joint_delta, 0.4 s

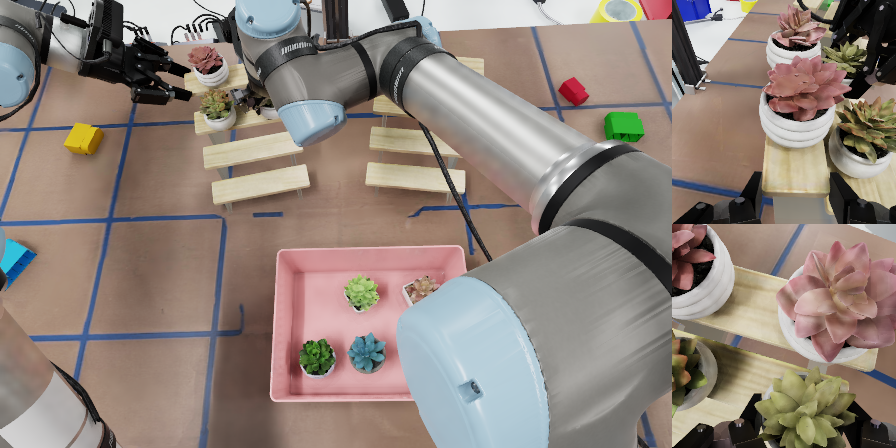R joints 116 -47 67 -132 -91 0, 707 121 160, 33 16 -93, 44 -90 0, 60. L joints -71 -126 -79 -76 41 105, 744 283 177, 13 -76 -64, -98 -17 0, 51. Camera 165 -18 802, 41 3 -91, -1 -100 -4

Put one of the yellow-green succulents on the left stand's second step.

R500506501489497503517 L500500500500500500460
